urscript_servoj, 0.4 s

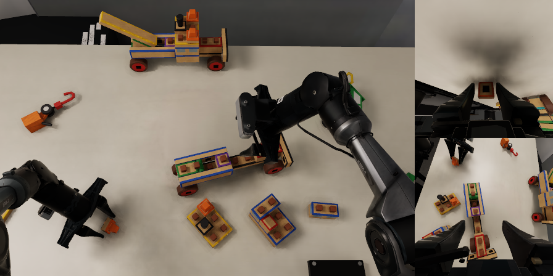R joints 17 104 -84 33 67 -90, 344 -81 183, 6 51 -86, 99 7 12, 76. L joints 18 99 -38 -30 57 -32, 187 241 20, -22 -47 -86, 91 -42 0, 45. Camera 9 5 865, 43 -1 -90, 0 -100 1
servoj([0.2957, 1.8120, -1.4646, 0.5747, 1.1772, -1.5737]) # right
rq_move(60) # right
servoj([0.3139, 1.7362, -0.6589, -0.5184, 0.9958, -0.5661]) # left
rq_move(140) # left

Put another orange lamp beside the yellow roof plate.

rq_move(57) # right
servoj([0.3050, 1.7469, -0.6488, -0.5323, 0.9717, -0.5557]) # left
rq_move(208) # left
